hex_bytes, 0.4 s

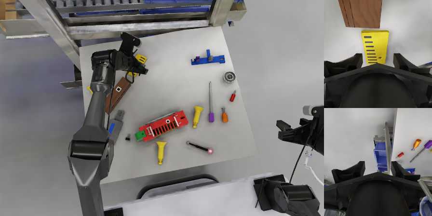R 392 604 124, -5 83 55, -100 0 -9, 58. L -102 724 387, 24 86 44, -87 -1 49, 59. Camera 750, 1 96 27, 100 -1 0

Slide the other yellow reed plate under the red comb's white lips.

80080080080080080051B7DF7F78157FD7CA7CF500
